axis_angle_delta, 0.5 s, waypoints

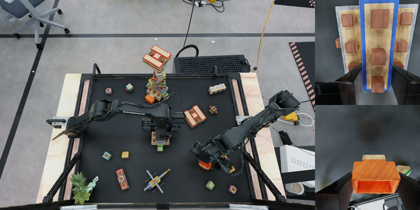R -183 -211 74, -29 18 -94, -53 -85 0, 52. L -2 2 52, 1 1 -100, 3 100 1, 31. Camera -295 17 1010, 41 0 -91, 0 -100 0

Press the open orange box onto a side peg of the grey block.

right position: 0.0 0.0 0.0; rotation: -0.16 -0.91 0.39 0.7; gripper: 1.1
left position: -0.2 -0.3 0.1; rotation: 0.01 -0.01 -1.00 20.5; gripper: 0.0
